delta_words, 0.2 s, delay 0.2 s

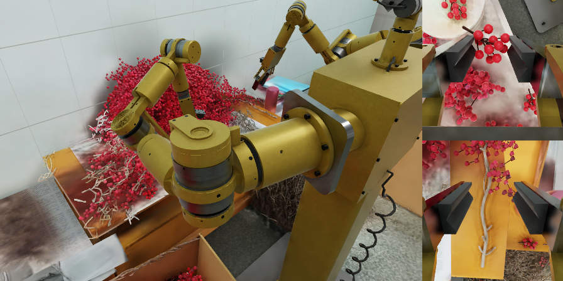R 236 636 1313, -25 93 29, 71 -3 71, 45. L -47 658 857, 20 98 6, 22 1 -98, 36. Camera 767, 0 60 80, 100 0 0

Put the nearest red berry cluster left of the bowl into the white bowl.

R right 0 open 1 L right 24 up 1 away 37 tipaway 3 ccw 12 tipright 2 close 36
